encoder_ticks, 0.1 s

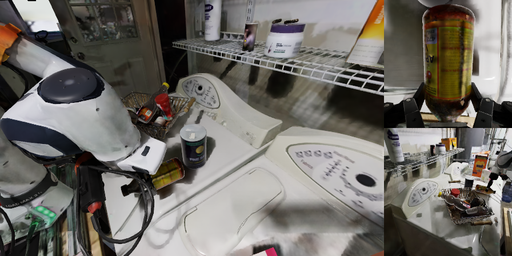R joints 4 -23 -51 -157 -4 141 -33, 311 -230 43, 16 19 -97, -10 -97 -21, 70. Camera 277 -535 440, 43 67 -61, 82 -57 -4
2098,1791,1472,265,1998,3655,1669,70

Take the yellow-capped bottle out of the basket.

2126,1797,1447,252,2027,3687,1640,30
